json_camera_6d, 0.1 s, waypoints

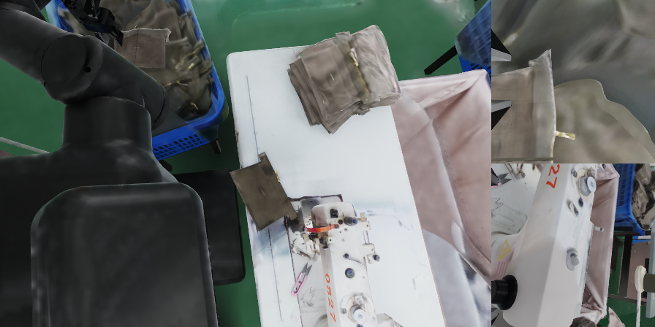R 140 462 543, 77 -19 61, 38 91 -18, 107. L -452 -422 918, -1 19 98, 99 15 -2, 41. Camera 834, 0 -18 -98
{"right": {"position": [0.140, 0.462, 0.543], "rotation": [0.521, -0.370, -0.769, 0.375, 0.909, -0.183], "gripper": 0.107}, "left": {"position": [-0.452, -0.422, 0.918], "rotation": [0.150, -0.970, 0.190, 0.989, 0.148, -0.021], "gripper": 0.041}}

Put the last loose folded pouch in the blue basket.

{"right": {"position": [0.140, 0.462, 0.543], "rotation": [0.521, -0.370, -0.769, 0.375, 0.909, -0.183], "gripper": 0.107}, "left": {"position": [-0.448, -0.424, 0.918], "rotation": [0.156, -0.972, 0.178, 0.988, 0.153, -0.029], "gripper": 0.044}}
